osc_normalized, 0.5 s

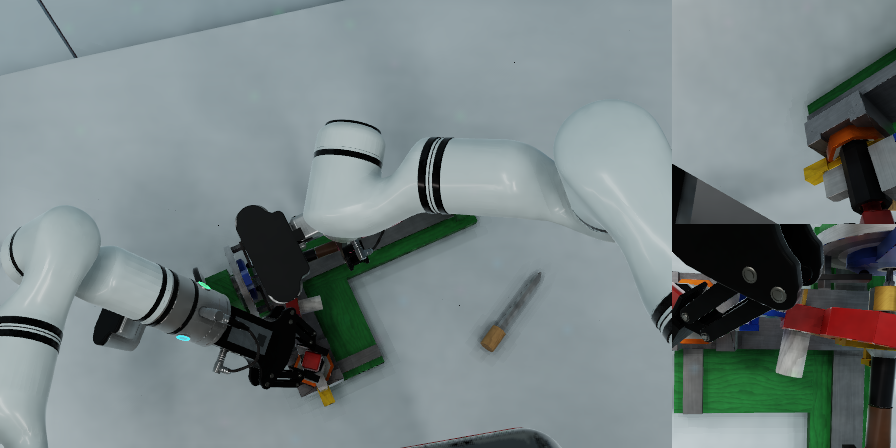R 354 -26 98, 7 -2 -100, 98 17 7, 29. L 221 48 126, -39 -61 -69, 83 -55 3, 23. Camera 112 49 1063, 26 -7 -96, -26 -97 0

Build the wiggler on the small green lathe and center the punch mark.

[-0.039, -0.011, 0.192, 0.005, 0.002, -0.123, 0.06, 0.003, -0.002, 0.004, -0.009, -0.003, 0.004, 0.29]
